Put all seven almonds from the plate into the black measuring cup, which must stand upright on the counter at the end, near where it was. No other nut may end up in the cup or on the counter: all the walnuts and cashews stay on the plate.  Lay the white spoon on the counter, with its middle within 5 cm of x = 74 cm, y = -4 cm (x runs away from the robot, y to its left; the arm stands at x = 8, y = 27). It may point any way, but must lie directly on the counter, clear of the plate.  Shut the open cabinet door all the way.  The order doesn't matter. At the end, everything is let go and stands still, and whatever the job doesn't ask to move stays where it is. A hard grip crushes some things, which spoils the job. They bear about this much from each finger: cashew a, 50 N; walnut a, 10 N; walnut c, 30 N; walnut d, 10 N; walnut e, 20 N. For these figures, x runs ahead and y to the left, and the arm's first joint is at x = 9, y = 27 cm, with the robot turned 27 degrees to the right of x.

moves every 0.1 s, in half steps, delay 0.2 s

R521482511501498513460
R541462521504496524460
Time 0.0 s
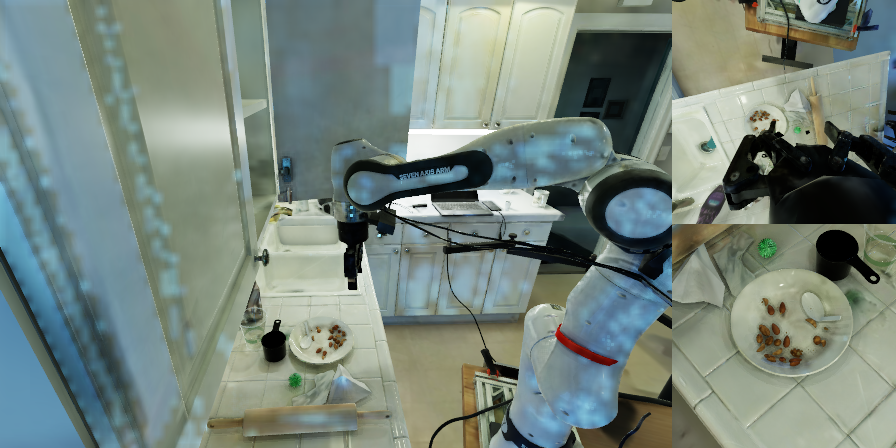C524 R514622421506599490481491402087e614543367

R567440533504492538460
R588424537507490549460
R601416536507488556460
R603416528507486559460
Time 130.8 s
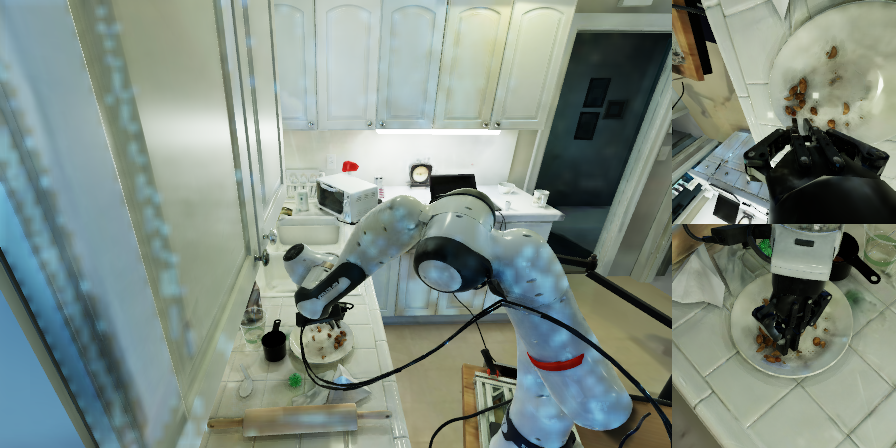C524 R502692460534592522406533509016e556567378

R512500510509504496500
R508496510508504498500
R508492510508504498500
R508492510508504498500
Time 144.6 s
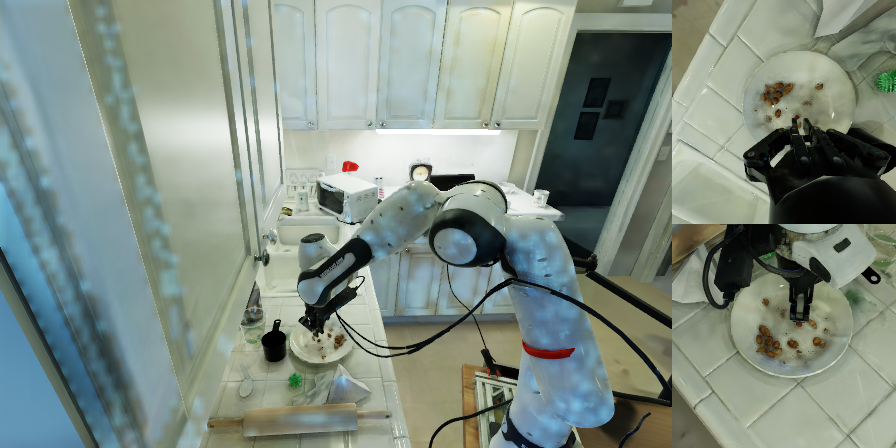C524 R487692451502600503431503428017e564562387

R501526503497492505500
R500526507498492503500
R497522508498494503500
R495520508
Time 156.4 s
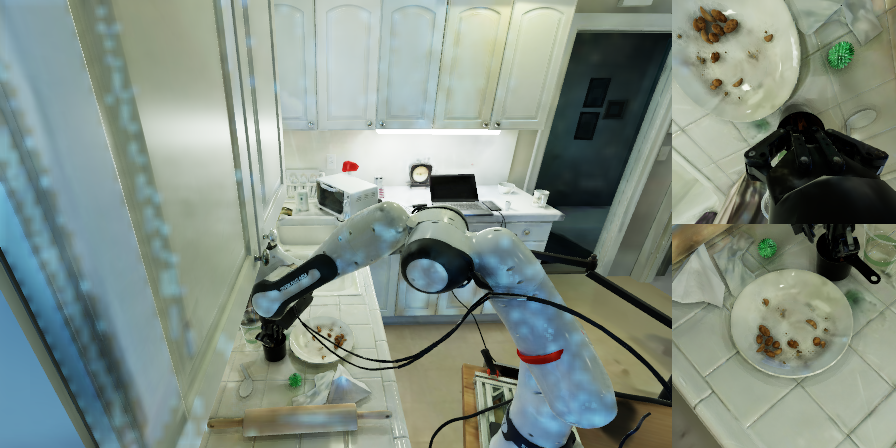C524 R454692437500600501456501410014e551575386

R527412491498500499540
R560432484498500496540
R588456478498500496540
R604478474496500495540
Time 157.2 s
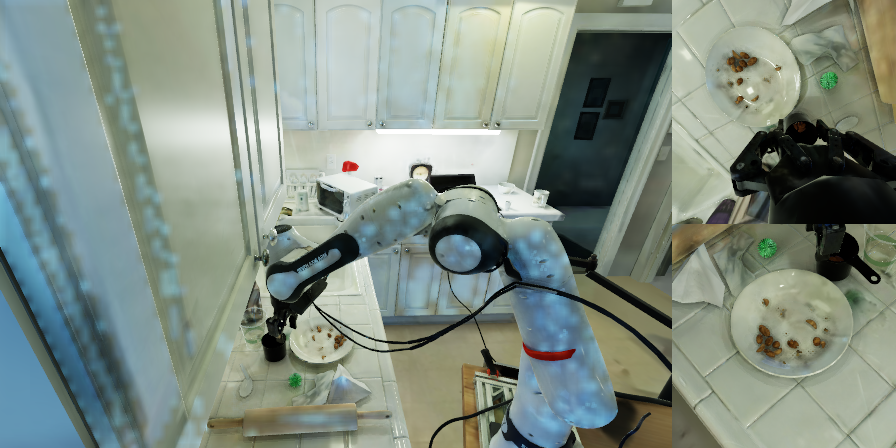C524 R468678435500600501454501411071e563562382

R572452465499496502507
R563416457
R555382447
R555360440
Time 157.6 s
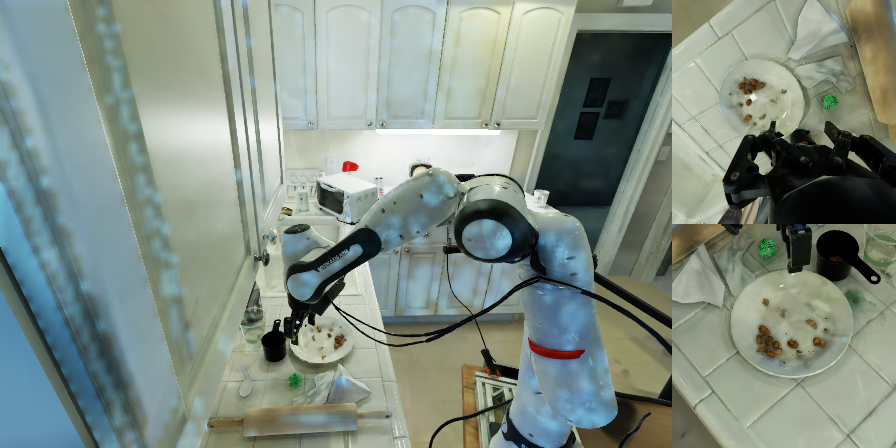C524 R479674431500600501455501411087e574555379

R545394453
R534436469
R524478485
R516502494499504494500
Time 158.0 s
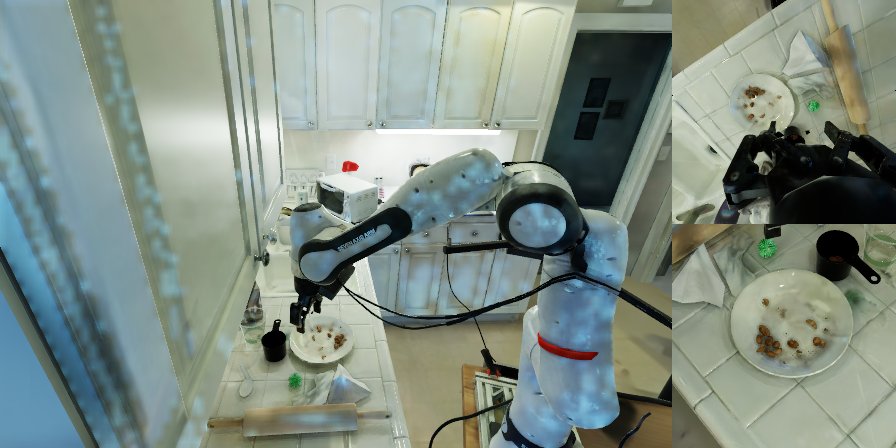C524 R483658425498600501457500410087e584549375

R506506499
hold
R494496501
R493496503
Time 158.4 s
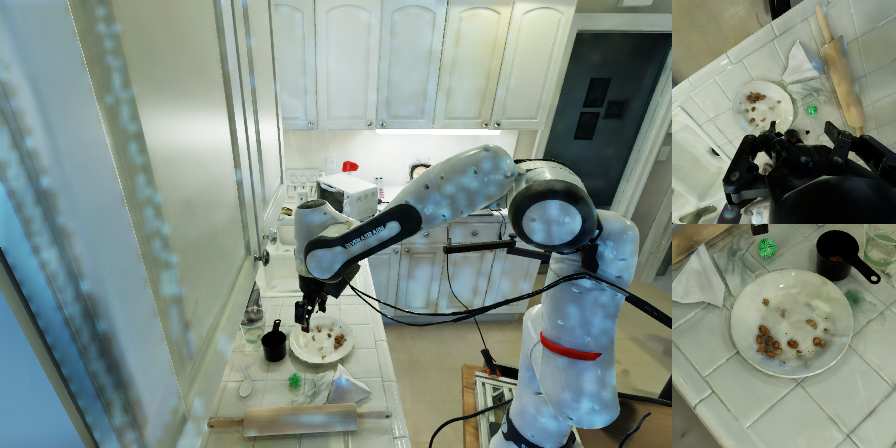C524 R487657423499600500456500410087e588548374

R493496503
R493496503
R492496502
R492496502
R492496502
R493496503
R493496503
R493496503
R493496503
R492496505
R492496505
R493498503
R493500503
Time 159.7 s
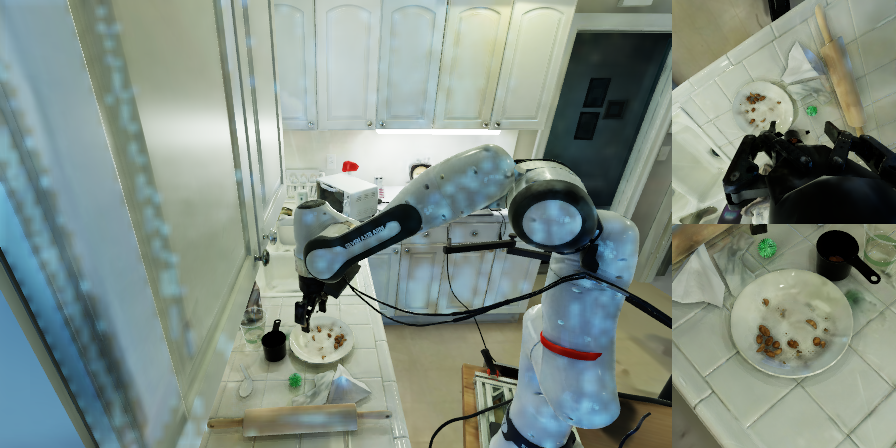C524 R487657423499600500456500410087e588548374

R493500503
R493500503
R493500503
R493502503
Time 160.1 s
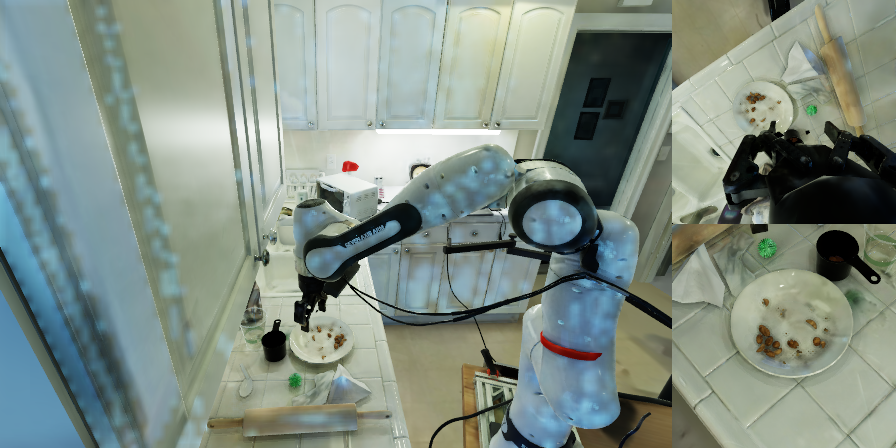C524 R487656423499600500456500410087e588548374

done
